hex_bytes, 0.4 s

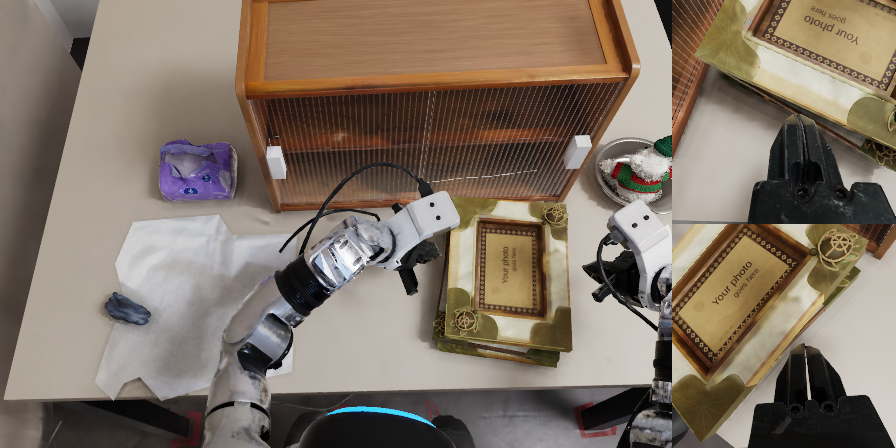R 308 766 304, -39 77 50, 80 2 60, 0. L 97 769 335, 66 72 19, 29 -1 -96, 0. Camera 860, -5 89 45, 100 6 0

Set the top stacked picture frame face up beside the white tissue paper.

77F79C9278207D57EDFFF7A38439447ED7DE81DFFF
